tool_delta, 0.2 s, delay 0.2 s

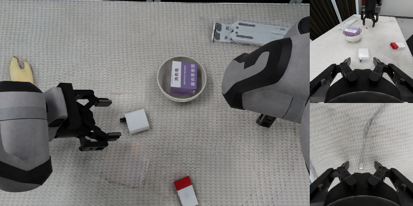R 271 842 344, 0 100 0, -27 -1 -96, 85. L -101 800 293, 75 62 25, 30 2 -95, 75. Camera 859, 0 92 38, 100 0 0

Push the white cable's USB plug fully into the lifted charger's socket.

R500500500500500500499 L504505506497501501501
